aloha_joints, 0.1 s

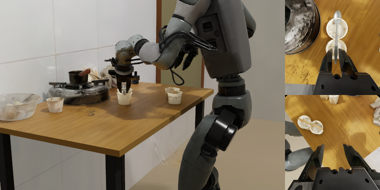R joints 5 -47 -2 -45 1 55 59, 174 -168 108, 29 45 -85, 83 -55 -1, 49. L joints -33 28 -23 -8 18 62 -57, 281 86 50, 26 -42 -87, -85 -52 0, 15. Camera -403 1191 334, 47 -85 -23, -88 -48 0
[-0.574, 0.497, -0.409, -0.147, 0.306, 1.086, -1.002, 0.18, 0.090, -0.820, -0.043, -0.784, 0.017, 0.954, 1.035, 0.60]

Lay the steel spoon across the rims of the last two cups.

[-0.588, 0.513, -0.410, -0.194, 0.304, 1.134, -1.028, 0.19, 0.090, -0.820, -0.043, -0.784, 0.017, 0.954, 1.035, 0.62]
